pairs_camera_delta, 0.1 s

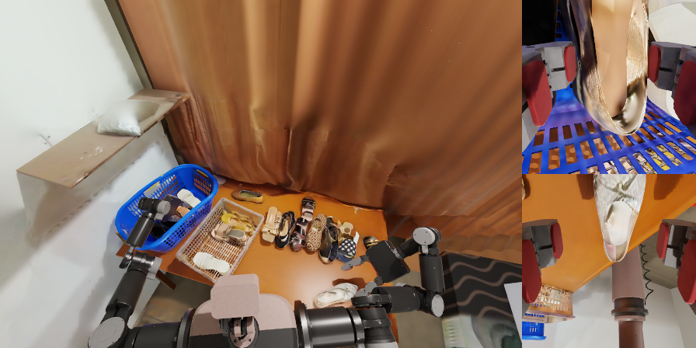R 436 516 1041, -52 68 51, 27 70 -66, 106. L -497 241 1376, 7 26 96, 58 -79 17, 81. Camera 1268, -4 -67 -74

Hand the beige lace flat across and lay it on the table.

R: position x=+0 y=+0 z=+0 grip=-1 | L: position x=+0 y=+0 z=+0 grip=-1
